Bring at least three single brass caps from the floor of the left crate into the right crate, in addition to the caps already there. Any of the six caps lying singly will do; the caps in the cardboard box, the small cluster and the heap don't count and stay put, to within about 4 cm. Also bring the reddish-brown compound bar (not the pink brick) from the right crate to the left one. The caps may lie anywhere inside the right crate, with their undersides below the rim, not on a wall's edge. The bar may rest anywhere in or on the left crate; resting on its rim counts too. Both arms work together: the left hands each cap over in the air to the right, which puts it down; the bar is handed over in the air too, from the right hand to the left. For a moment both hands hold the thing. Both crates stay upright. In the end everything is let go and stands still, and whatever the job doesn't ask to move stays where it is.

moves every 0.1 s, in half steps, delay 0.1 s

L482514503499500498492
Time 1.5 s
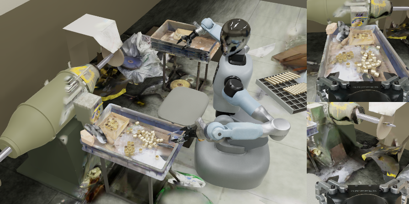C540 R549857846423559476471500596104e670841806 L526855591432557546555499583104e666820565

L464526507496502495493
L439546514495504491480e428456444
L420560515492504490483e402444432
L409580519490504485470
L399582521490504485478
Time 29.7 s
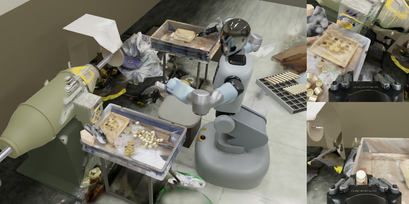C540 R596859905418551525531503595022e690820801 L478862673434570527510472595037e555778573

R538596590490524467490 L454586423465470505500
R532612573491520469490 L454602430469470503500e431532573
R523614549491516476490 L465612447477476496500e440550563
R518610532493512481490 L477612466488482490500
R513592517494508485490 L481588479495488491500
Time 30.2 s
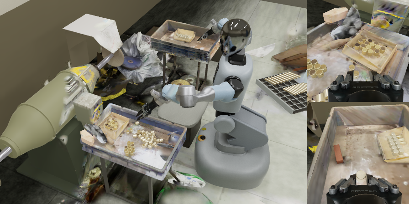C540 R602884923437571532547501588022e675814813 L467884657430571493487497599037e541781590

R510574509495506487490 L489574487497490493500
R504548505497504493490 L495552491500494494500
R504532505 L497534497
R503514503 L497514497
R501504504 L502506499
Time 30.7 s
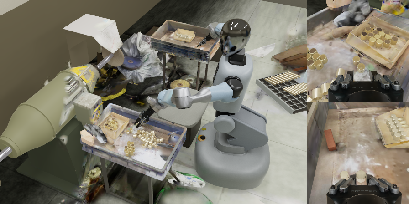C540 R603898925444576532550501587022e668815816 L465898655434574488481499598037e536788595

hold
hold
hold
hold
R501506502 L494508500
R499514503 L487516499
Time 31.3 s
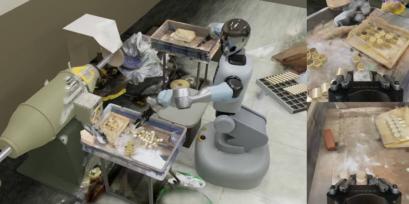C540 R603899925444576532550500587022e667815817 L465899655434574488481499598037e536789596

R497526503 L474528495
R495532504 L467536493
R497530503 L469534492
R496524501 L474528493
R500518500 L481518494
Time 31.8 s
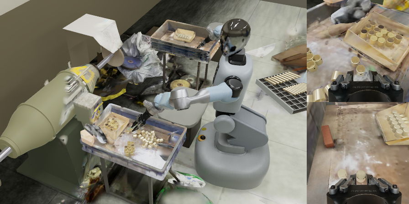C540 R601904926444576533550500587022e663818817 L459906655434574488481499598037e534793598

R502514499 L488510496
R502508499499500498517 L493504498500498500474
R501506497499500498517 L497502499500500500474
R501506497500500500513 L500500500500500500482
R501504497 L499500498500500500491
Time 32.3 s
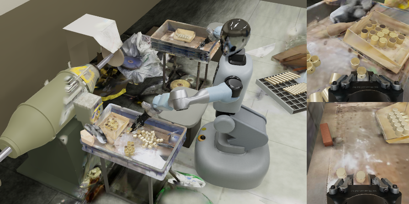C540 R601906926444576533550500586035e662820818 L457908654434574488481499598022e533795599

R501504497 L499500498500500500491
R500504496 L499500498500500500491
R499504496
hold
hold
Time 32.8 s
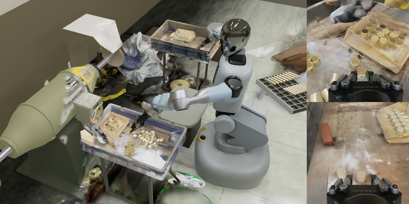C540 R601907926444576533550500587037e663819817 L457908654434574488481499598022e534794599

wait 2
R502478499501500502500 L504478500499502503490
R504456499502498506500 L507456502498504505490
R504418499505496509500 L514424510502506510490
R500394496506494511500 L521402516504510511490
R495376481508490516500 L535390532510516509490
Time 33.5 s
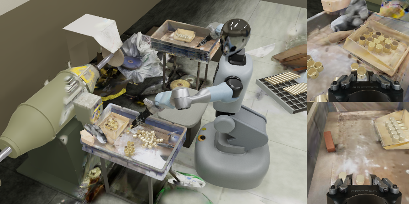C540 R603895926440573534549500587037e669815815 L458897655430571490485498599022e537790595

R493366471510488522500 L544386548515520507490
R484368446511486528500 L557396571526526501490
R471376428511482530500 L563406587531530497490e557492425
R461400402509476531500 L566426590535530491490e552510433
R451418388510474533500 L567440599538530488490
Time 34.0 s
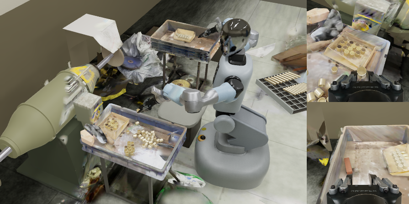C540 R601868916425558532540502591037e686815806 L469874668429569515503482598022e548782580

R447442377510474533500e549558439 L564448596540528487490
R445456371510472533500e538568441 L564450596539528485490
R441462366508472533500 L562454592537528486490
R444468367508472533500 L562456592537530486490
R443470366508472533500 L564460591537530484490
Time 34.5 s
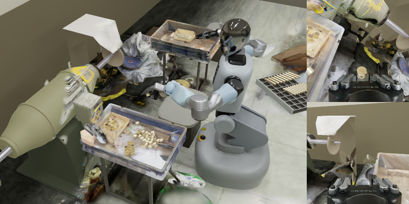C540 R588852882405528514515502599037e699829790 L489860696451562560526444579022e556786570

R445472367508474531500 L559458589537528484490e491534499
R447472366508474531505 L557460590537528484490e484538508
R447470366508472531505 L557460590539528483490
R448470368508472531500e482566464 L560462591537528484490
R448470368508474533500e477568466 L560462591537528484490
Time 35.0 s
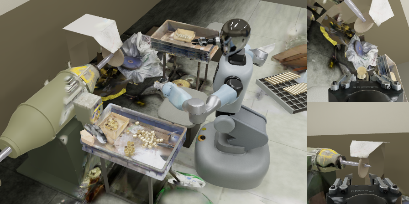C540 R576846849400500492492496600041e700843779 L506849720479541589533417546022e552793572

R448470368508474533500 L561462593537528484490
R450470367508472531500 L558462591537528484490e451554557
R451468369508472531500 L560462591537530484490e450564566
R452470368508474531500 L558462591539528483490
R452470368508474533500 L556462592537528484490
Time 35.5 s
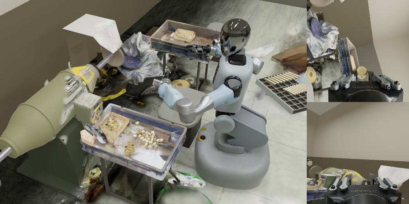C540 R565839819407476471474484595042e694856773 L521838742507512599529405510022e541803584

R452470368508474533500 L558464591537530484490
R456472378507476529500 L550464586535526485490
R460474387508476527500 L545472579531522486490
R468480409506480521500 L535476564524518489490
R475482428504484518500 L526480552518516491490e484508587
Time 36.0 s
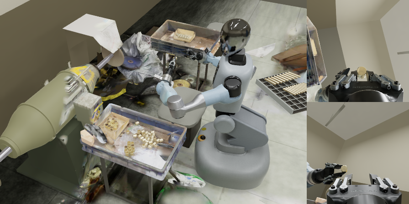C540 R553832785427455448459468586042e681868771 L538827765533475591511405470022e531818611

R484490451502490512500 L513484536513510495490e486488565
R488492468503494507500e475520490 L510496526508506499490
R494496485e486514490 L500500511
R499496496 L500502504
hold
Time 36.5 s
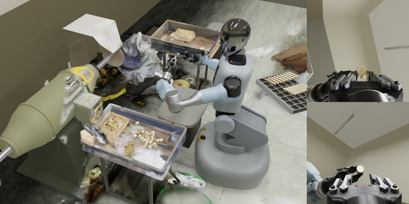C540 R549830776435450443457463582042e674873770 L542824772538465586506408460022e528820624

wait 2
R493494492
R486490486
R476478477
R468474472
R472474470
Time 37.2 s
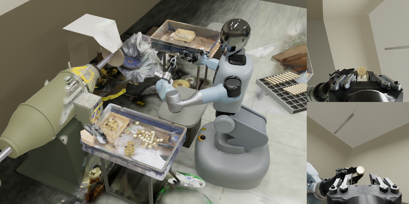C540 R545828773434451443457463582042e672874770 L542824772538465586506408460022e528820624

R477478474e478516491
R485484482e481516488
R490486491
R494494496500500500470
R499498498500500500470
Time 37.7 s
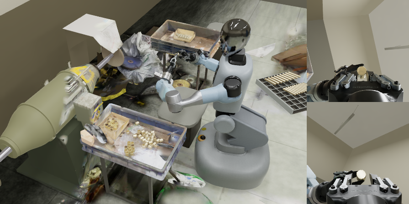C540 R541824769435451443457463582038e668876769 L542824772538465586506408460022e528820624

R500500500500500500479
R499500498500500500492
R499500498500500500492
R499500498500500500492
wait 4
L502500499500500500517
L502500499500500500517
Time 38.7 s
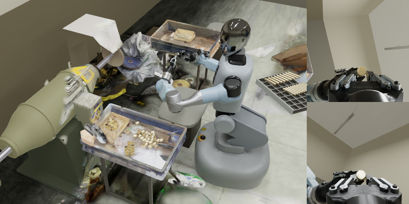C540 R541823769434450443457463582021e668876769 L542824772538465586506408460022e528820624

L500500500500500500513
hold
hold
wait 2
R516510515 L496506491
R530522527 L490510480
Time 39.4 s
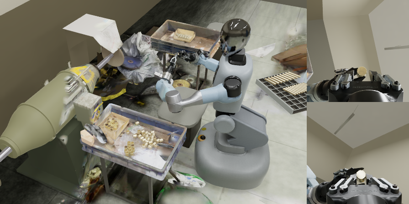C540 R541824768435450443456463582021e669876769 L542824772538465586506408460037e528819623

R542538559498506494490 L482516464
R549544580496510491490 L480520454498500501500e499472475
R545542607496518478490 L473528452493494505500e499458464
R538538624495524470490 L469534456486488509500
R535530632494526466490 L468528465485484512506
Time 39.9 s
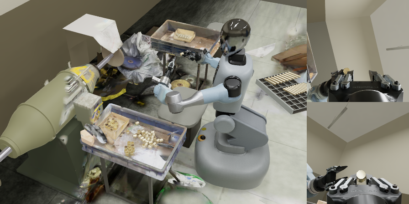C540 R552832787425456450460469586021e678871769 L536830762536469588509407463037e529815617

R533530633491528465490 L474524478483484513506
R533528633492528467490 L481518488483486513508
R535530632492528467490 L481516490484486515505
R535528632493528464490 L483514494486486514506
R535528632493528464490 L486512497487486511500
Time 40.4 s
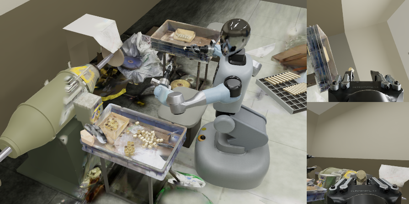C540 R559839817407476471474486595021e690860772 L529836758526485595523405478045e530808607

R535526632494528466490 L491510499488488509500
R535528632494528466490 L495506498490492508500
R535528632494528466490 L497502499493496505500e505506485
R535528632494528466490 L497502499497496503500e506514487
R536526634491526465490
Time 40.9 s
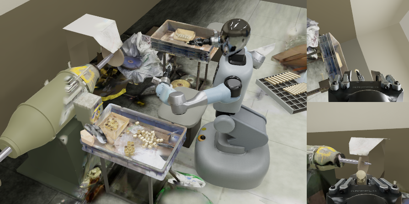C540 R569848854400509499498499600021e695846781 L526838758517496598533406491049e532805603

R536526634491526465490
R536526636494528466490e482454554
R537528633494528466490e476454554
R537528631494528466490
R537532631494528466490
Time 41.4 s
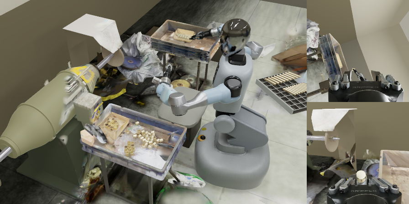C540 R577856887411541520523503597021e691833795 L526838758517496599533406491049e532806602

R534552624491528465490 Le503512497
R532566618489528466490 Le502512495
R522596592490522467490
R517616573491518471490e437454549
R510632539489514476490e444466538
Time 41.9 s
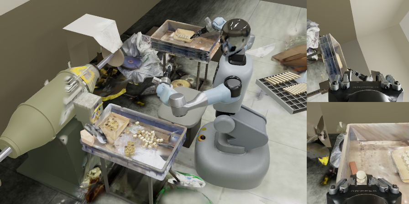C540 R583873914432566533544501590021e678821810 L526838758516496599533406491049e532807602

R505638519492510479490
R504622509494506485490
R502602506495504487490
R503566507497502493490
R505540507
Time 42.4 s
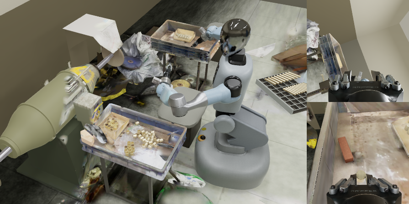C540 R583902918444576532550501587021e666816817 L526838758517496599533406491049e532807602

R502520506
R500510504
R500502504503502501518
R501500502500502500518
R499500498500500500514e499492503
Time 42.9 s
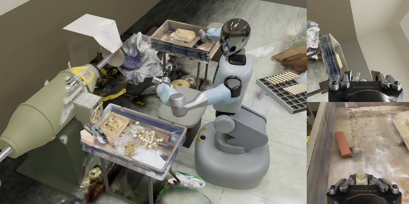C540 R583907919445577533551500586029e663817818 L526838758517496599533406491049e532807602

hold
hold
hold
hold
hold
hold
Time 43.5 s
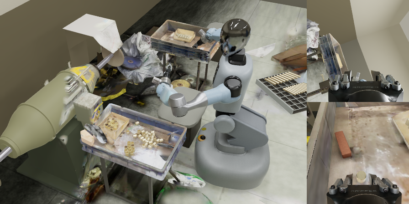C540 R583907919444576533551500586038e663816818 L526838758517496599533406491049e532807602

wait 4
R500484500
R500468500
R482446503501494502500
R468438501503488501500
R451466499505484502500
